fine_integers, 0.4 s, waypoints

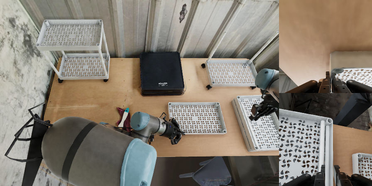R 378 -539 99, -32 24 -92, -3 96 27, 20. L 330 -189 26, -2 -74 -67, 100 -3 0, 4. Camera 117 55 891, 47 -4 -88, -4 -100 2
37759,-53907,9920,1023,-28013,-3724,1958,33030,-18887,2578,17636,17020,-7747,412

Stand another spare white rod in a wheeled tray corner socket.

35112,-54999,9320,1077,-26770,-3978,1958,33052,-18955,2669,17734,16977,-7863,0
